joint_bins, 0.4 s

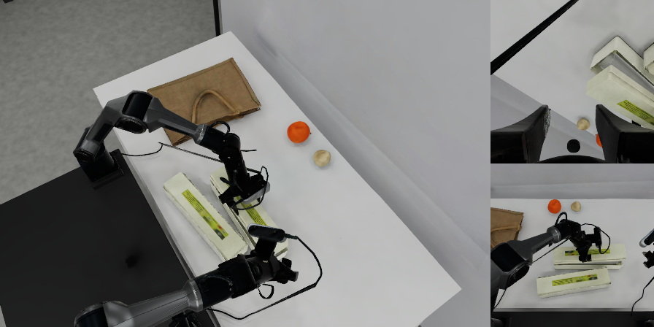R joints -12 67 -45 12 43 -53, 278 -296 268, 53 10 -84, -57 78 -27, 49. L joints -43 130 -98 -20 50 58, 328 -72 128, 1 -39 -92, 100 3 0, 70. Camera 85 -472 1157, 26 44 -86, 86 -52 0

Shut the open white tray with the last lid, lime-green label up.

129 129 127 126 129 130 123 128 128 129 128 128 129 73
